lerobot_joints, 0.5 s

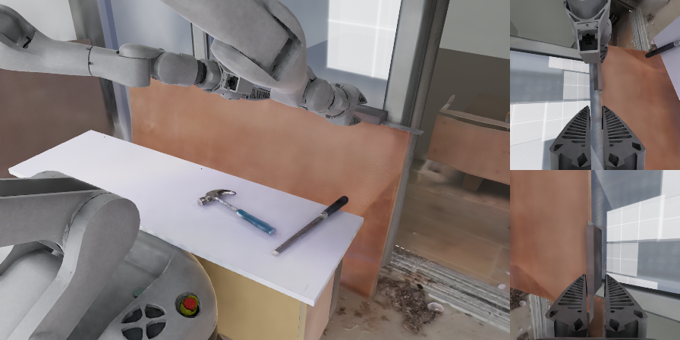R joints -19 -47 -60 -70 -16 -25 -5, 748 -386 276, 89 -11 -44, 44 -6 90, 43. L joints 26 4 64 -75 57 36 -9, 651 -170 334, 86 -37 -35, -35 7 -93, 29. Camera -325 -687 747, 73 43 -52, 51 -86 0
{"right_j1.pos": -18.6, "right_j2.pos": -46.5, "right_j3.pos": -60.5, "right_j4.pos": -70.1, "right_j5.pos": -16.3, "right_j6.pos": -25.0, "right_j7.pos": -5.2, "right_grip.pos": 36, "left_j1.pos": 25.9, "left_j2.pos": 4.0, "left_j3.pos": 64.3, "left_j4.pos": -75.0, "left_j5.pos": 57.0, "left_j6.pos": 35.5, "left_j7.pos": -9.2, "left_grip.pos": 24}

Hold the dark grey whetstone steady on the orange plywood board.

{"right_j1.pos": -17.2, "right_j2.pos": -44.1, "right_j3.pos": -61.1, "right_j4.pos": -65.5, "right_j5.pos": -16.9, "right_j6.pos": -22.8, "right_j7.pos": -5.8, "right_grip.pos": 38, "left_j1.pos": 25.0, "left_j2.pos": 2.5, "left_j3.pos": 63.9, "left_j4.pos": -71.9, "left_j5.pos": 56.0, "left_j6.pos": 34.3, "left_j7.pos": -7.9, "left_grip.pos": 25}
